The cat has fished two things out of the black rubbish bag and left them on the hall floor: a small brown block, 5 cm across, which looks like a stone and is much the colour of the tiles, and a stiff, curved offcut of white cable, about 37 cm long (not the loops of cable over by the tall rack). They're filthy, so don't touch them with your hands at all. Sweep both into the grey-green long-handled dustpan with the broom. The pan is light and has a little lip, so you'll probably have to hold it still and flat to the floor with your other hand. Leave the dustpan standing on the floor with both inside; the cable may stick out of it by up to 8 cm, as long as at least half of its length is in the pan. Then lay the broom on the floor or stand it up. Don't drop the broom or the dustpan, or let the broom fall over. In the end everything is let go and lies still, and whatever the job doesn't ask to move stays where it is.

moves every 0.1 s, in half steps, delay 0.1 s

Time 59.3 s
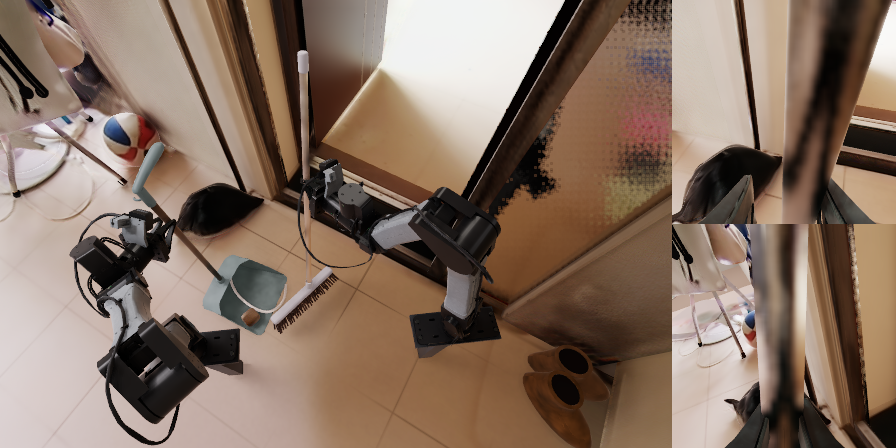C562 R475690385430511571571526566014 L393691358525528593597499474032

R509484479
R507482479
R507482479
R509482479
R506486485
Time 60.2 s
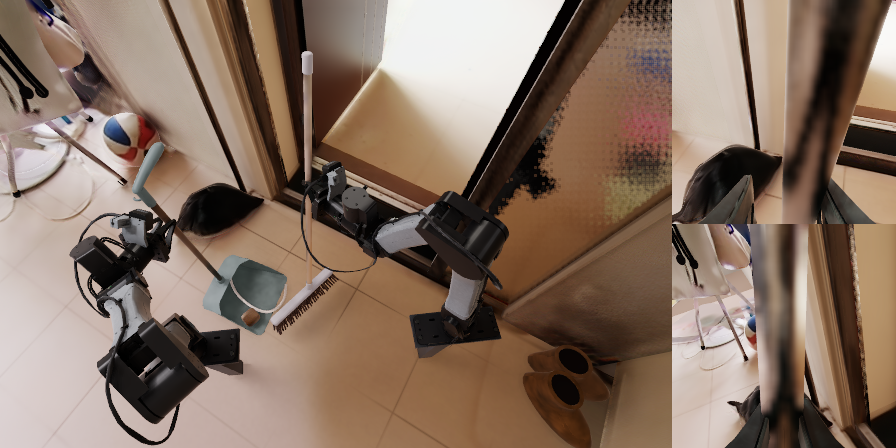C562 R476687382430509571570526566014 L393691358525528593597499474032

hold
hold
hold
R494492499502494498490 L500500500500500500527
R488482496504490499490 L500500500500500500527
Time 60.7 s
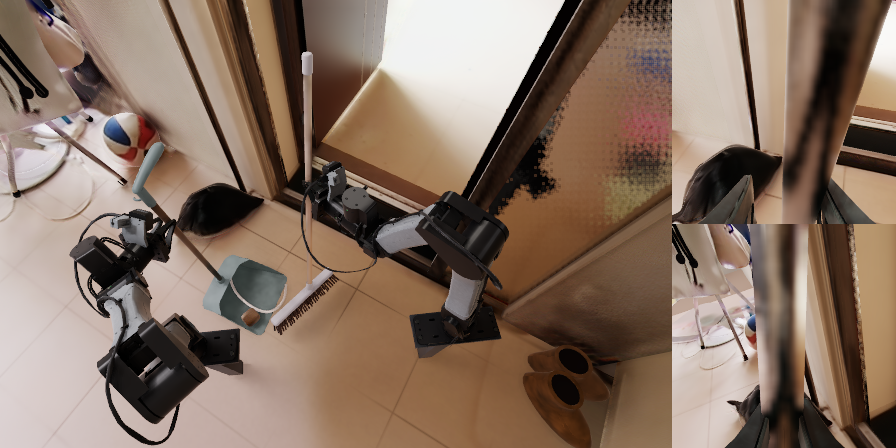C562 R476687382430509571570526566014 L393691358525528593597499474039

R477464490507478495490 L497498491500500500512
R468450485509468491490 L497496483
R456430469516452488490 L490486462
R456410459522442487490 L484474447505502505500
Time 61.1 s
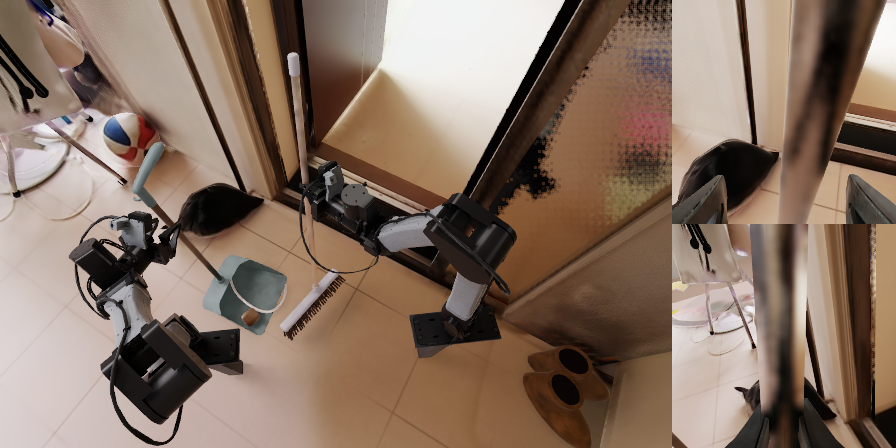C562 R473685378423514562563521574014 L392692354524531592597493477058

R461410439529434484490 L482460434510506512500
R466420422531428483490 L483452430516510517500
R477442405531424481490 L485452441520514526500
R484460396530424478490 L481452456527516537500
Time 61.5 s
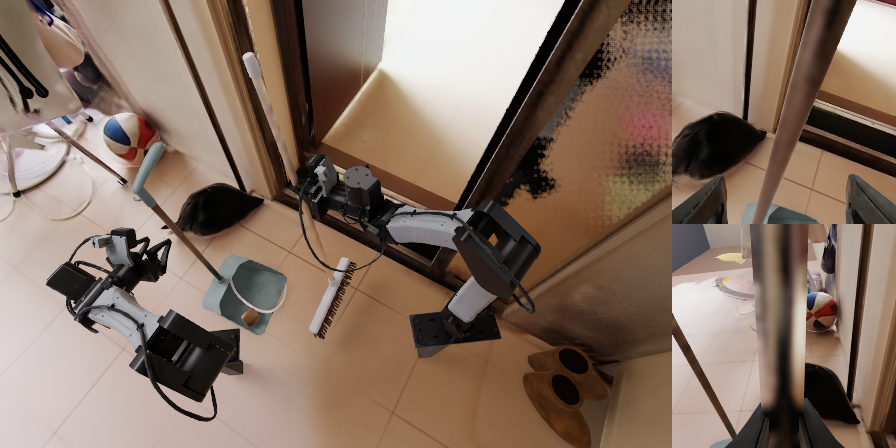C562 R470675368409519536538509592014 L390689341524534591596479482058

R494474386529422480490 L482462473528516543500
R499480380531422483490 L480470483525514547500
R506490373530420487490 L487480494520510540500
R511496368530418491490 L490486500517508531500
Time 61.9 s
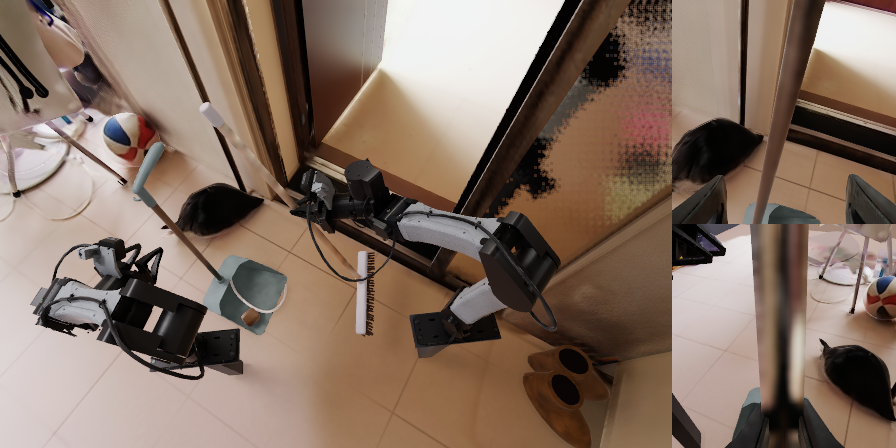C562 R471676352405531508508501600014 L388686337527531591596487476058

R514506360525416494490 L494490501513504518500
R519512359523414498490 L494490501509502509500
R522518362518416501490 L494490501507500507500
R525522366514416504490 L494490501507500505500
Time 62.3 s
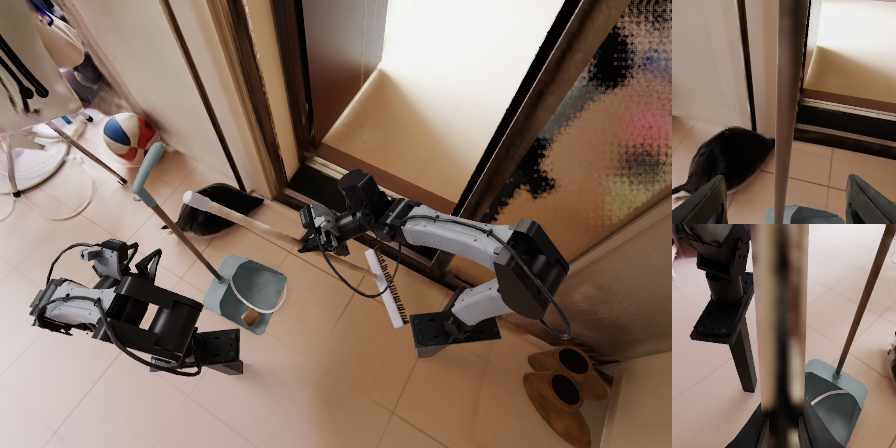C562 R476682330413542472469499595014 L388685337527530592596498473058

R525526370509416506490 L496494501
R522532376505418507490 L498496502
R514546387499420504490
R513554393494422501490
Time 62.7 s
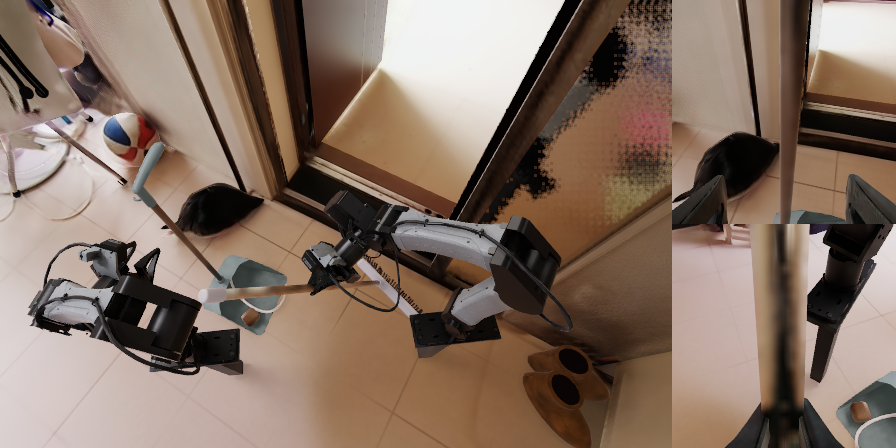C562 R483689308435547440434504575014 L387685337526528592596500473058

R504564401490426496490
R494572408489428494490
R482592412489432490490
R475612417490438486490
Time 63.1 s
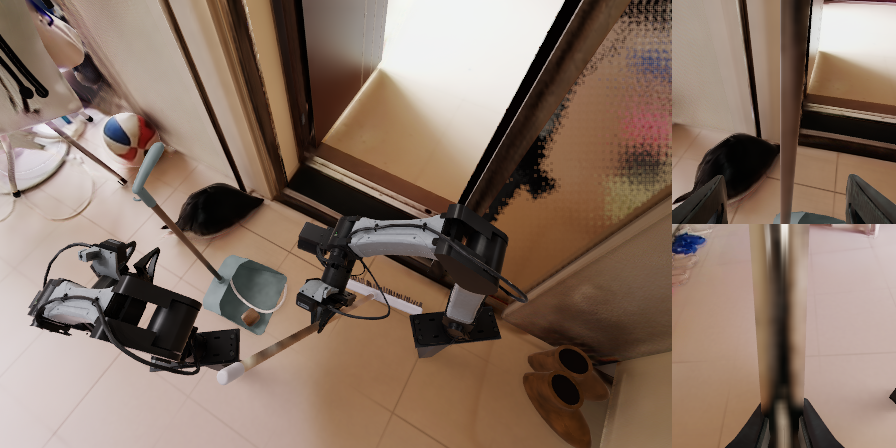C562 R485700290469548418411517543014 L387684337526527593596500473058

R476622409500454488490
R483626402512468488490
R493622392523484485490
R504630387531494483490
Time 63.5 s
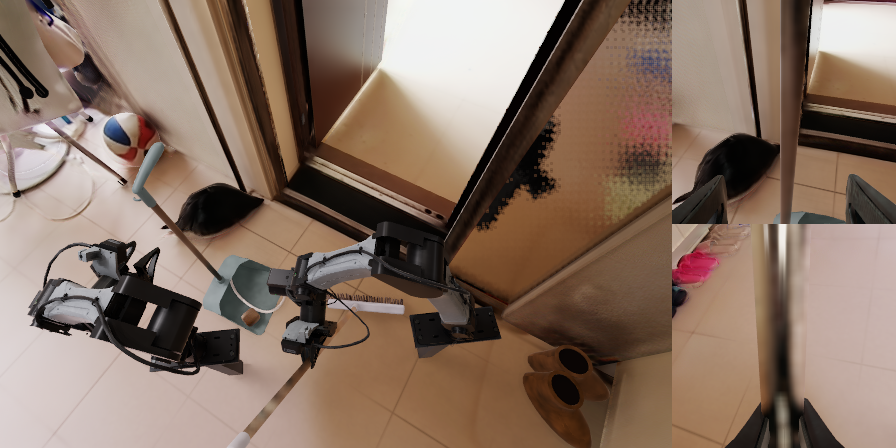C562 R479719271494553415404520520014 L387684337526527593596500473058

R513642391535498483490
R517652395537500484490
R517664407539500484490
R520672416541500484490
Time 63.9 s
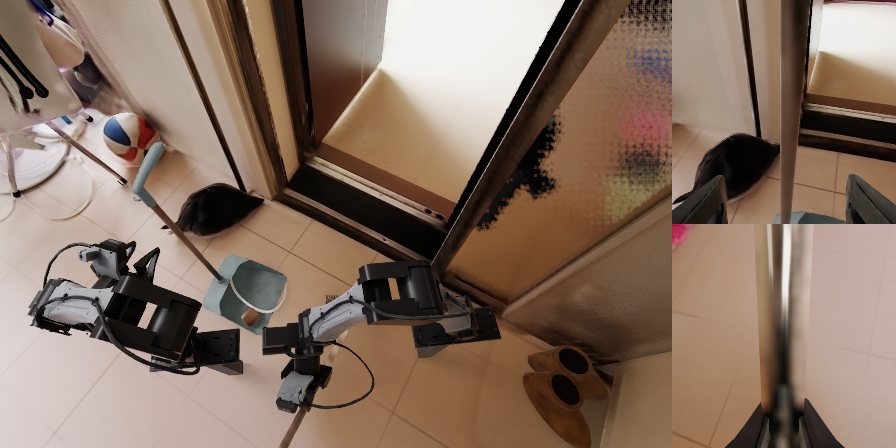C562 R478735253495566425404518522014 L387684337526527593596500473058

R521682430543502487490
R512684439544504489490
R508686451546504489490
R507690457546504489490
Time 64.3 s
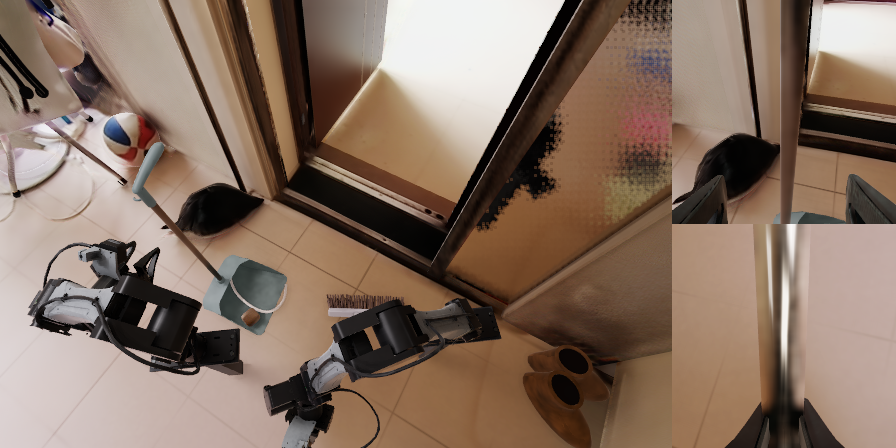C562 R479758237497580439404515525014 L387684337526527593596500473058

R509694467546504491490
R512696476546504491490
R516700488546504491490
R519702497546502491490
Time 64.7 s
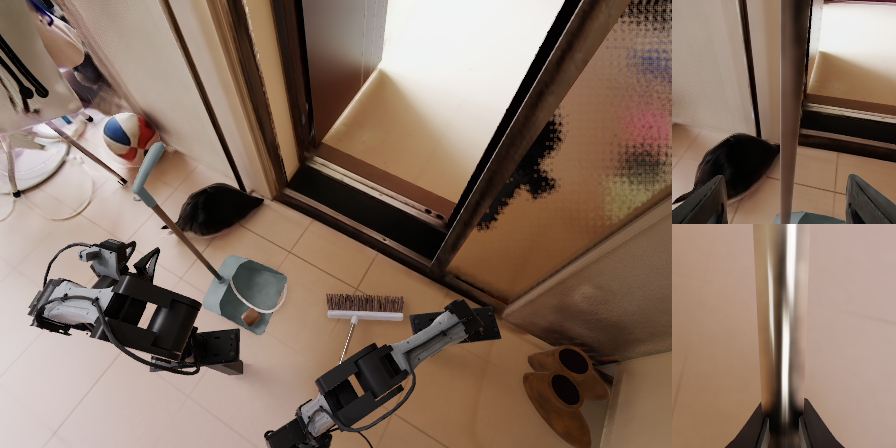C562 R477788225497592460405510529014 L387684337526527593596500473058

R523694510544502491490
R525684518542500493490
R528650529534500491490
R527622533528500492490
